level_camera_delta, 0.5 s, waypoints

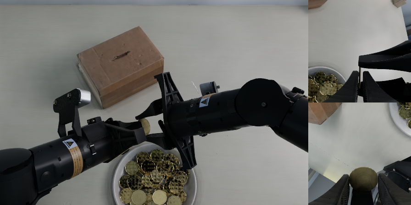R -13 451 187, -71 69 14, 28 46 -84, 33. L -36 442 179, 62 58 53, 74 -66 -13, 5. Camera 663, 0 88 47, 100 0 0

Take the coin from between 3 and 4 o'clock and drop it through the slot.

R499501499500499500497 L501503501499499501495
